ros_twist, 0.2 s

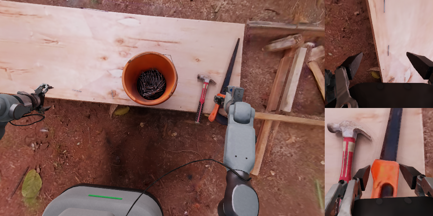R 583 -525 28, 33 2 -94, 1 -100 -2, 62. L 481 299 139, 24 -4 -97, 96 -13 24, 91. Camera 418 -228 1166, 7 0 -100, 11 -99 0

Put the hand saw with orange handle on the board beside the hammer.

right_twist: {linear: {x: 0.003, y: -0.008, z: -0.045}, angular: {x: 0.01, y: 0.01, z: 0.02}}
right_gripper: {position: 0.021}
left_twist: {linear: {x: 0.000, y: 0.000, z: 0.000}, angular: {x: 0.00, y: 0.00, z: 0.00}}
left_gripper: {position: 0.090}
